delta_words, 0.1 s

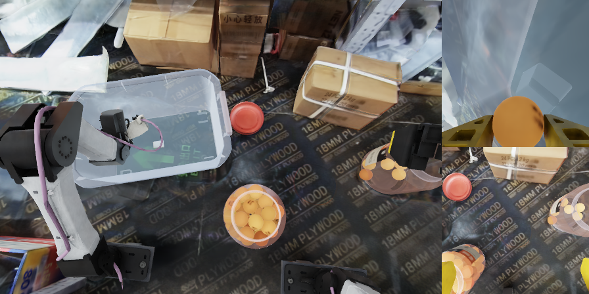R 333 363 102, 6 89 45, 99 -1 -12, 94. L -366 794 285, -40 73 55, 34 68 -65, 38. Camera 844, 0 96 27, 100 0 0

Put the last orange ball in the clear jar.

R right 0 L right 13 up 40 near 15 tipaway 1 ccw 1 close 2
